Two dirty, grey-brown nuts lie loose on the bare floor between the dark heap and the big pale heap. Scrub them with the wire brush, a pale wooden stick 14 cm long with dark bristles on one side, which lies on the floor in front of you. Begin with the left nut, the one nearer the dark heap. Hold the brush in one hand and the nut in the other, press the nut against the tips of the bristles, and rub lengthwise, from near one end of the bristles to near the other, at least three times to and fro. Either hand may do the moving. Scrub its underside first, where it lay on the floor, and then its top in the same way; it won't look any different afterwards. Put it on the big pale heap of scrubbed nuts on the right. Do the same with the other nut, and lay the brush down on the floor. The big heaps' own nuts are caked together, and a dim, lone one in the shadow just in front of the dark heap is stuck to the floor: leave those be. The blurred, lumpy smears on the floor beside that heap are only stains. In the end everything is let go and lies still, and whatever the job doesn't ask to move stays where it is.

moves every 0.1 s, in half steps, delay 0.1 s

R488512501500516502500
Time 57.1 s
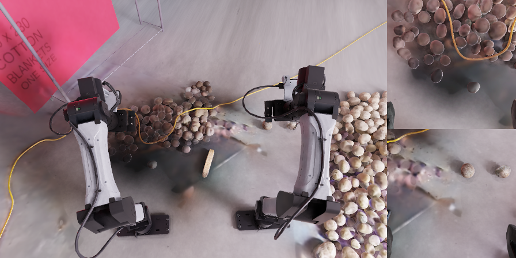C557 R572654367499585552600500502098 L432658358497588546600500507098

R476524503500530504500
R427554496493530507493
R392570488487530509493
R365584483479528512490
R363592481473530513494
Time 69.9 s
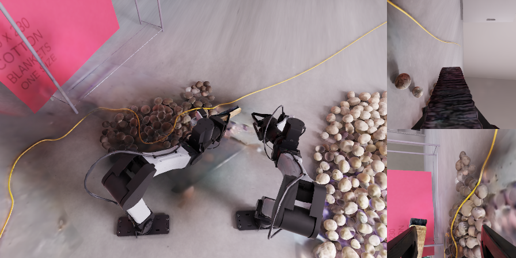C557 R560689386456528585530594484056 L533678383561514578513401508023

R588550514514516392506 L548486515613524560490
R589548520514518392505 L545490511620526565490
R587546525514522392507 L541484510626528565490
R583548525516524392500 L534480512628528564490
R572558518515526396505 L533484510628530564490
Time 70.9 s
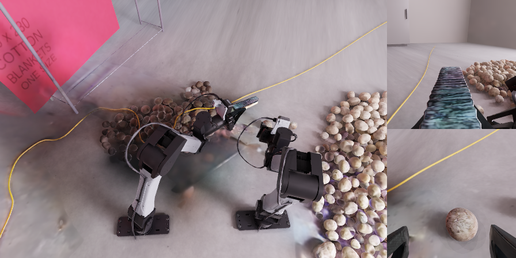C557 R583711392512535593597514482070 L549676394587482546547499411023

R505534489497504476500 L522514518562516537490
R503516492500502484500 L518524514543512527490
R503506492501502490500 L511538509520508520490
R499512490497502494500 L505546508508504515490
R497522488494500497500 L499548506497502512490
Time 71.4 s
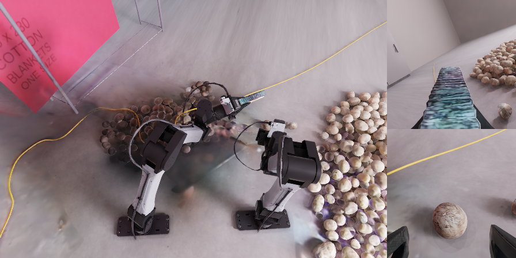C557 R584714392519531593598502480070 L553671396593480532537539416023

R496528486490500499500 L497542506495502511490
R497526488492500499500 L497540508495502509490
R497518492494500501500 L495538509495502507490
R498510496 L495534509494502505490
L496524504494500505490
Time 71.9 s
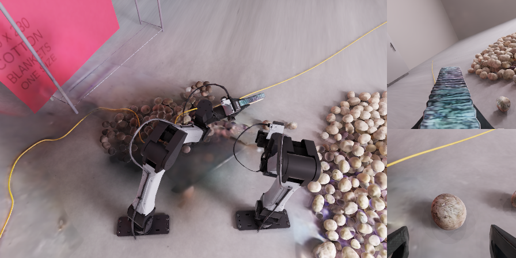C557 R584717390519534592598501479070 L553674397594484531535541416023

L498510500
hold
L500498496
L500496496
L500496496
L500496496
L500496496
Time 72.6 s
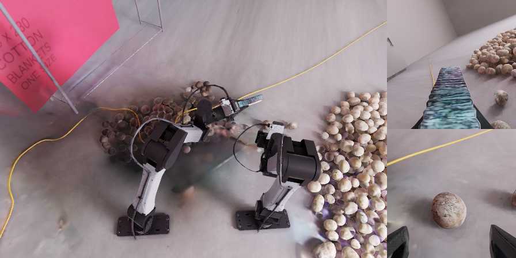C557 R584717390519534592598501479070 L553677398594486532535539415023

L500496498
L500494498
L500494498
L500492498
R501500512504500498500 L500494498
R504504522508500497500 L500492498
R509528541504500498500 L500492498
R513546559500500500500 L500494498
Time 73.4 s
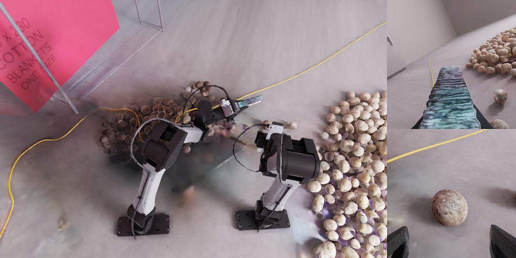C557 R584721392519536591598501480070 L553678398594486532535539415023

R513534567 L500494498
R513518565506500499500 L500494498
R509502549508500497500 L500494498
R508498539508500497500 L500492500
R504498522 L500494500
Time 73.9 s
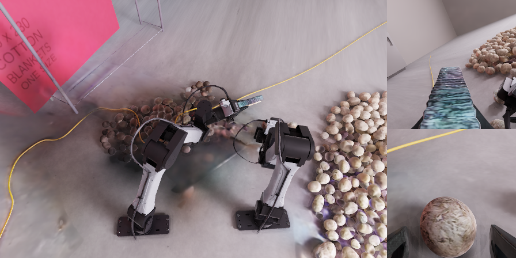C557 R586726402519536591598501480070 L553677398594486532535539415023

R504500514
R503500508
R503500508
R503500508
R503500508
R503500506
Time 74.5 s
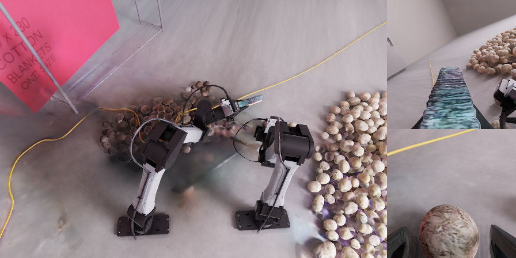C557 R586726403519535592598501480070 L553677398594486532535539415023

R502498504
hold
hold
hold
hold
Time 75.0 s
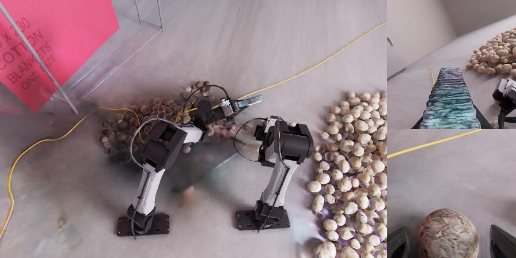C557 R586726404519534592598500480070 L553677398594486532535539415023

hold
R500502498500500500460
R500502498500500500460
R500502498500500500460
R500502498498500502460
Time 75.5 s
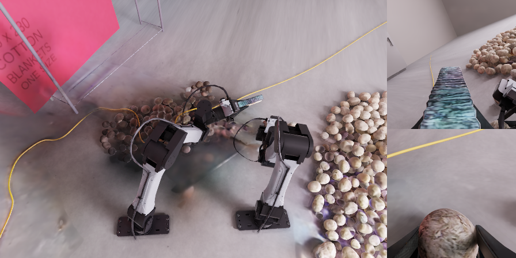C557 R586726404519534592598500479044 L553677398594486532535539415023

R500502498498500502460
R500502498498500502460
R495506489489494505490
R491508477477488509490
R489454473481478510490
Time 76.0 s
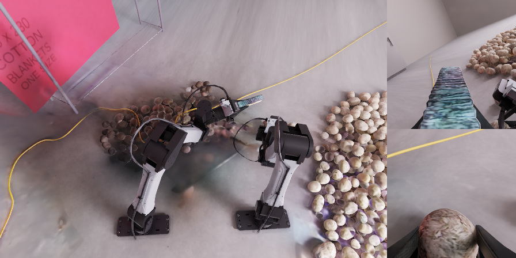C557 R586726404519535592598500480044 L553677398594486532535539415023

R489402471491470511490
R485348471509458511490
R476332468519446512490
R462330466525434511490
R448326464531424511490
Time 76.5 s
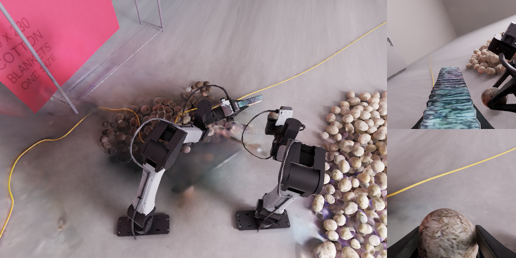C557 R587700400500530596600505498044 L553677398594486532535539415023

R430330463535420508490
R417334461539418506490
R400366469533426504490
R390394474529434505490
R381426481521448504490
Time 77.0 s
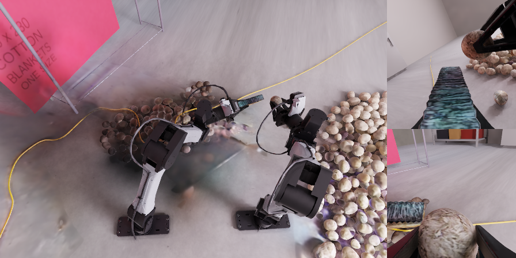C557 R576670396458506590591504542044 L553677398594486532535539415023

R374444486517460504490
R394458488512472503490
R420468487510482501490
R460478488506494501490
R483486490
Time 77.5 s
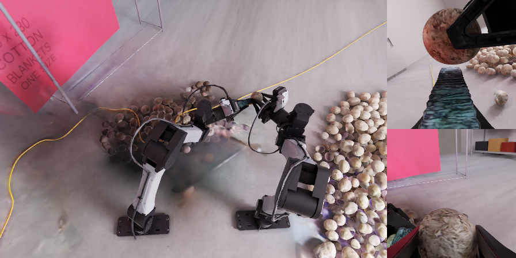C557 R557665396439500580580502561044 L553677398594486532535539415023

R497490492
R499490492
R499490492
R497490490
R497492492
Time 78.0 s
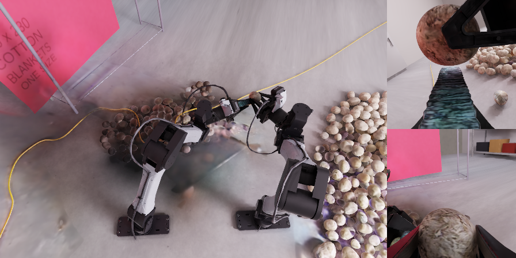C557 R556664395440500580580502560044 L553677398594486532535539415023

R497494494
R500500498
hold
hold
hold
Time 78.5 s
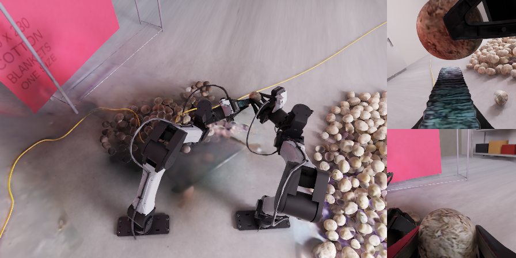C557 R556663394440499580580502560044 L553677398594486532535539415023

hold
R480498500506502499490 L502502502
R460498498512506499490 L506502503
R430522490508496501490 L508502503
R418540483504486502490 L508504503500502500490
R481546508500488500490 L500508500
R538558530492490501490 L497504494
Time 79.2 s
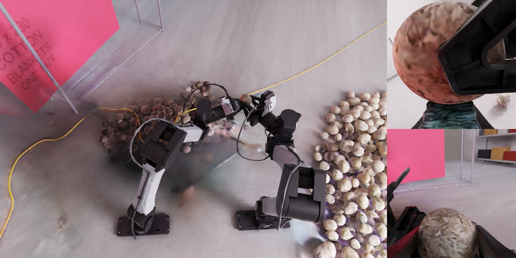C557 R546665393439494579579498561044 L552676399594486533535539415023

R590560550486498502490 L493502491
R624554563482506502490 L490494485506502495490
R623548561482518504490 L488484483509502493490
R598542550482518504490 L488480483509502493490
R518528516486512504490 L495476489509502493490
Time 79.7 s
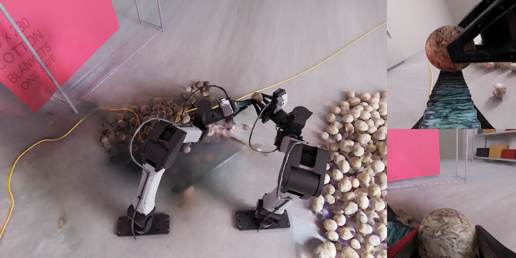C557 R561671401439496579579500561044 L552680399594490534535537414023

R459518492488508503490 L503474490509502493490
R416510471492504501490 L509474493511504493490
R384506454492496501490 L511474495511504493490
R388506452494484501490 L513472494511504493490
R405512456494476499490 L517476490511506493490
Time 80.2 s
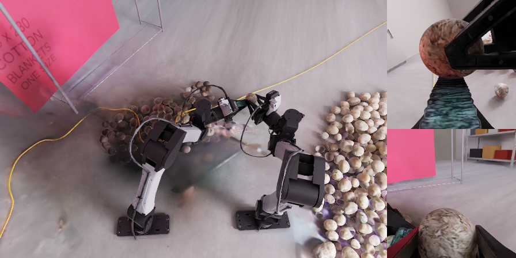C557 R549668396442493581581498558044 L551679400593489535536538415023

R483530490488482499490 L511484487508506495490
R544544517486488500490 L506490483508506495490
R591550540484494500490 L500492482506504495490
R619552557482502502490 L494490483506504495490
R615548556480512504490 L492486481507504493490
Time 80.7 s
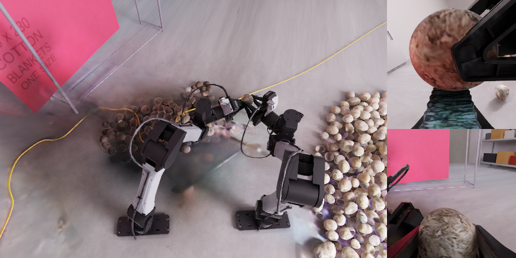C557 R552668397436493577577497564044 L552679400594490534535537414023

R592542548484514504490 L490482483507502493490
R516526516486510504490 L496480486509502493490
R457518493488508501490 L503478490507502493490
R414510469490504501490 L507478493507502493490
R380506453492494501490 L513478494509504493490
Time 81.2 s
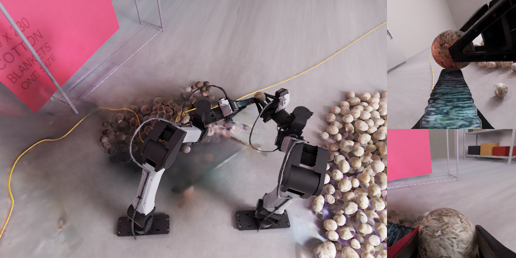C557 R561671401444496583583502556044 L551680399593490534536537414023

R388508452494484499490 L515476492509504493490
R409514456494478499490 L519478490509506493490
R483532490490482499490 L512484485508506495490
R544542517486488500490 L506490481506506495490
R591550540484494500490 L502492480506506495490
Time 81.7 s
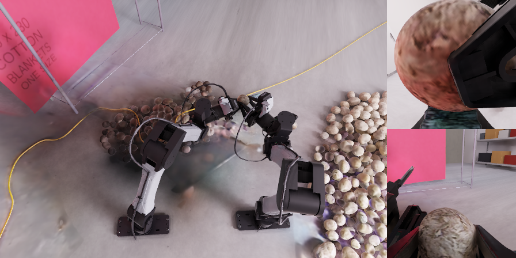C557 R546667394436492577577496564044 L551678400593488534536538415023

R619552557482502502490 L496490480506504495490
R613550556480512504490 L492486479507504493490
R592542548484514504490 L492484481507504493490
R516524514488510503490 L496478486507504493490
R457514493490508501490 L503478490507502493490
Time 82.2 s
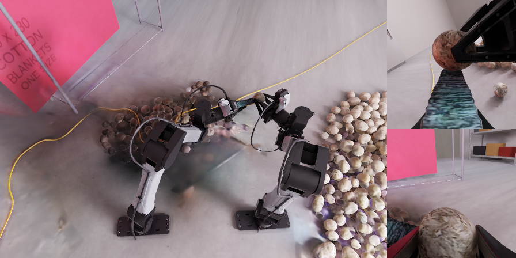C557 R563672402441496580580501559044 L551680399594490534535537414023

R416508471492504501490 L509478493507502493490
R382504455492494501490 L513478493507504493490
R388506452494484499490 L517478492509504493490
R407512456494476499490 L519478490509506493490
R483530490490482499490 L512484485508506495490
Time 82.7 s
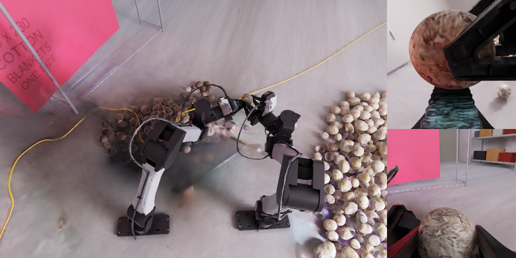C557 R548667395441493580581498559044 L551678400593488535537538415023

R544544517486488500490 L508490481506506495490
R591552540484494500490 L502494480504506496490
R619552555480502502490 L496492478506504495490
R606558551473506507490 L492486479507504493490
R576562536469502509490 L490480481507504493490
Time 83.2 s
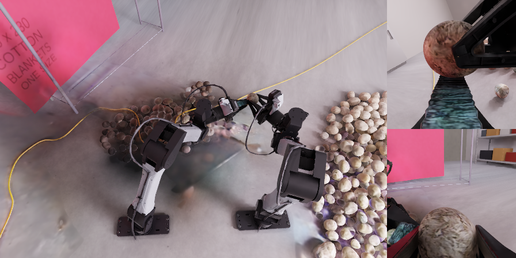C557 R560671400439496579579500561044 L551680399593490534535537414023

R539500508482498504490 L492476483507504493490
R525442493496500498490 L494474485509504493490
R517442490 L496472484509504493490
R509450493 L496478486507502493490
R508482499 L497488490
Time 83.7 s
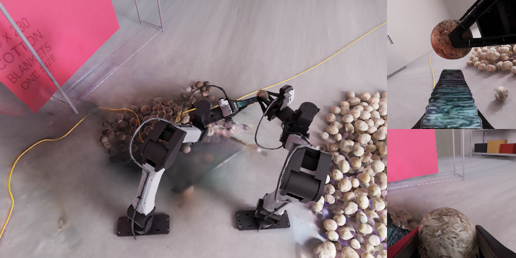C557 R565666400439497580579503561044 L551678398594486532535540415023

R508504503 L498500496
R508502503 L498508500
R508500503 L500512502
R506498503 L500510502
R504496504 L500508502
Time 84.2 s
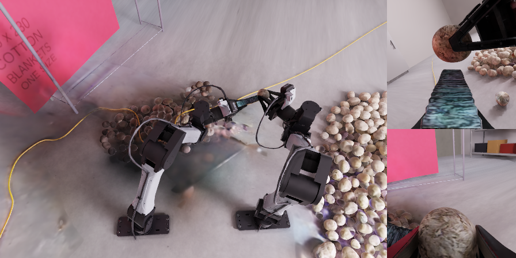C557 R565665400439498579579503561044 L551676397593484532536540416023

L500508502
L502508502
R500504502 L502506502
R502504502 L500506502
L500506502
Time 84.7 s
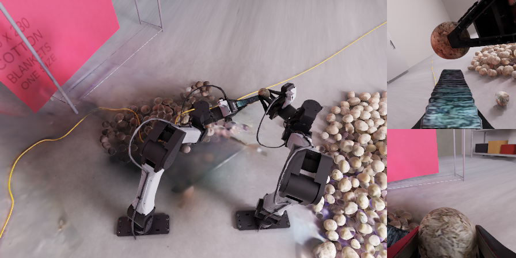C557 R566665400439499579579503561044 L551676397593484532535540416023

L500506502
L502506500
L500504500
hold
hold
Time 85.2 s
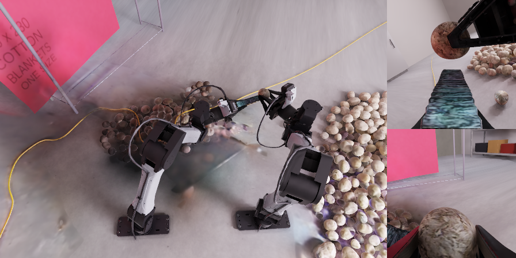C557 R566665400439499579579503561044 L551676397594485532535540415023

R502530478475502497490 L500498496521500504490
R503560453451504491490 L501494492541498508490
R507548421439512477490 L500494486568496515490
R507522399439516460490 L502496482590496516490
R508526388432522445490 L502504478611494522490
R511552380419528437490 L503516475623494525490
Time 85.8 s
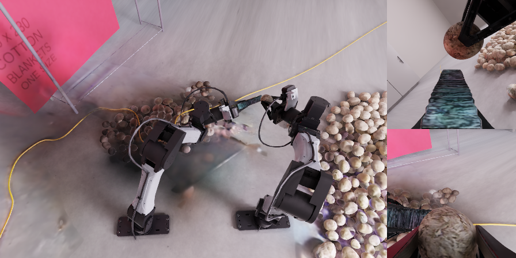C557 R568666393446522581584505555044 L551674395595482527532565431023

R505590383404530434490 L506530477632492528490
R497614386396530433490 L506540479634492528490
R476620408401522439490 L502536486626492526490
R472612429409518442490 L501528490617492523490
R473588459430512451490 L498518496597492518490
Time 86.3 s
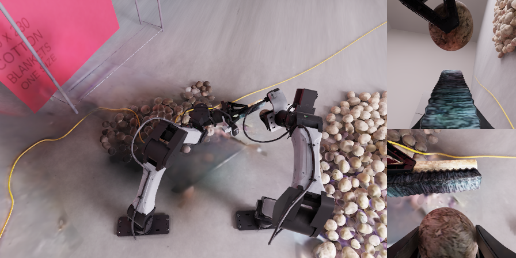C557 R565675379475573563590493544044 L552676389597482514519598496023

R478564480445512460490 L498516500576494514490
R489536489465512472490 L499514506551494508490
R493516495480510482490 L497512510533496506490
R501506490489508489490 L497512512517496504490
R503504488493506495490 L498512514508496503490
